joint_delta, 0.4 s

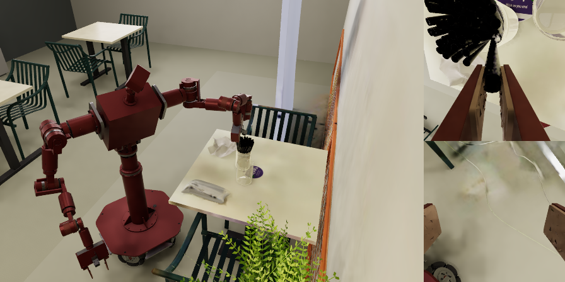R joints 119 -75 -86 -76 19 53 -8, 473 -413 -217, 42 0 -91, -1 -100 -1, 74. L joints -31 49 -16 -100 -101 129 -102, 477 480 258, -25 28 -93, 60 -71 -38, 8. Base. Head 44 49. Camera 1604 -521 1266, -67 49 -56, 59 81 0

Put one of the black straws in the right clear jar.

L451511526521467500500495 B500500500
